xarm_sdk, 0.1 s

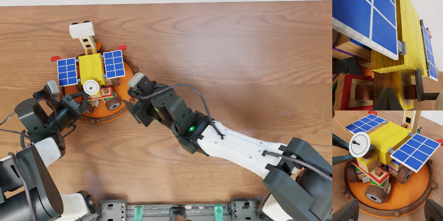R 315 124 173, 58 69 -43, 77 -64 0, 60. L 345 278 105, 81 -46 -37, 7 -55 83, 0. Camera 23 33 887, 32 0 -95, -1 -100 0
right.set_servo_cartesian([314.5, 123.6, 173.4, 179.5, -64.6, 50.7])
right.set_gripper_position(561)
left.set_servo_cartesian([345.3, 278.1, 105.3, 113.7, -24.3, 50.4])
left.set_gripper_position(0)

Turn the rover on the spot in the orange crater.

right.set_gripper_position(565)
left.set_servo_cartesian([344.9, 275.6, 102.4, 113.9, -23.1, 50.0])
